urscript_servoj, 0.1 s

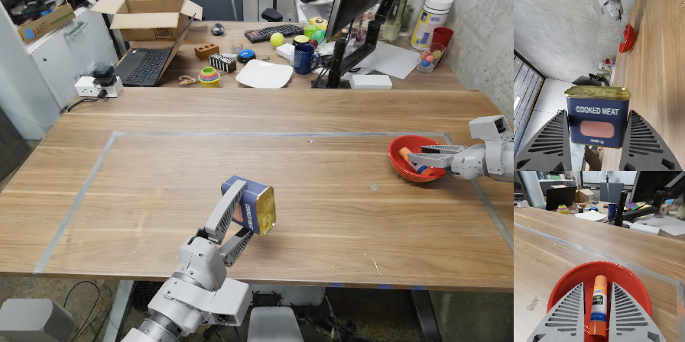R joints -16 -42 -34 -86 44 -40 12, 745 -166 61, 71 42 -57, 51 -86 0, 46. L joints 85 25 -26 -110 46 -38 -4, 500 278 148, 90 -43 -3, -12 -17 -98, 105. Camera 145 244 632, 68 2 -73, 2 -100 -1
servoj([-0.2837, -0.7393, -0.5926, -1.5045, 0.7688, -0.7014, 0.2081]) # right
rq_move(158) # right
servoj([1.4761, 0.4303, -0.4455, -1.9181, 0.7980, -0.6717, -0.0767]) # left
rq_move(32) # left

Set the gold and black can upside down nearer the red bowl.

servoj([-0.3550, -0.7977, -0.4536, -1.6380, 0.9126, -0.8172, 0.1244]) # right
rq_move(156) # right
servoj([1.5074, 0.3136, -0.3860, -2.0651, 1.2606, -0.5740, 0.1373]) # left
rq_move(120) # left
